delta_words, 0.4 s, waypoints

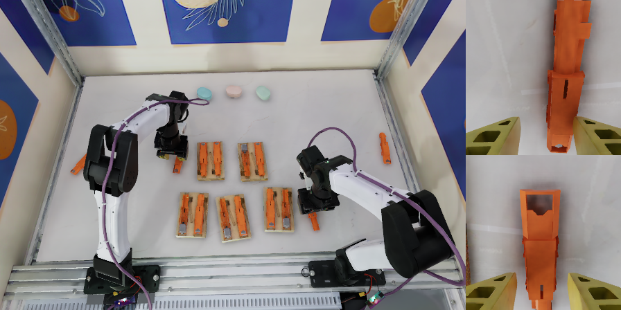R 224 930 366, 1 100 2, 99 -1 15, 36. L -205 927 545, -4 100 -5, 100 4 -9, 36. Camera 954, -1 86 51, 100 2 0

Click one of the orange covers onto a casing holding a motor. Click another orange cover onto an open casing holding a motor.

R left 1 down 4 away 2 tipaway 0 open 1 L right 16 up 3 away 14 tipaway 3 cw 1 tipright 3 open 1
